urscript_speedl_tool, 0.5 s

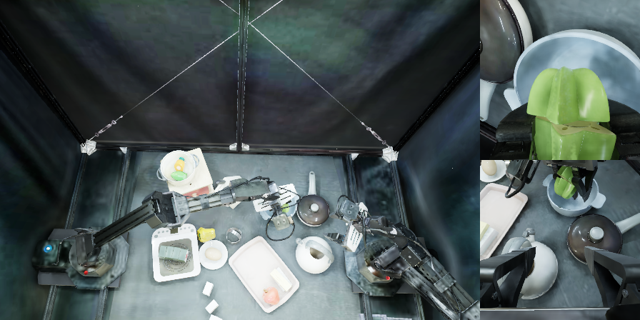R 305 1111 314, -66 70 27, 44 6 90, 59. L 170 1212 428, 38 92 9, -88 39 -27, 25. Camera 1247, 1 90 44, 100 -2 0

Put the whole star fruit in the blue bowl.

speedl(in_tool([0.000, 0.000, 0.000, 0.00, 0.00, 0.00]), a=5) # right
rq_move(0) # right
speedl(in_tool([-0.015, -0.002, 0.000, -0.01, -0.17, 0.64]), a=5) # left
rq_move(255) # left
